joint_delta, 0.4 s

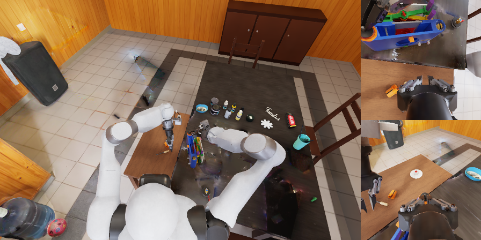R joints -106 -57 46 101 123 -2 -11, 607 -152 139, 57 43 -70, 60 -80 0, 8. L joints -47 -86 100 -56 -60 29 83, 484 -23 101, -39 -12 -91, -92 12 38, 17. Camera -119 -62 1162, 63 -1 -77, 1 -100 2

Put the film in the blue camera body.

R488498500498497507503492 L500500500500500500500501
